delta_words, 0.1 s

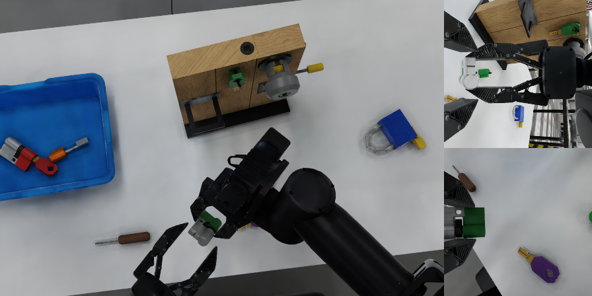R -24 1071 90, -31 91 -28, 78 7 -63, 44. L -42 1053 60, 59 25 77, 78 9 -62, 65. Camera 1178, 0 98 22, 100 0 0

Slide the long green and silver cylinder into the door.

R left 2 near 1 tipaway 0 close 44 L up 1 away 2 tipaway 0 close 39
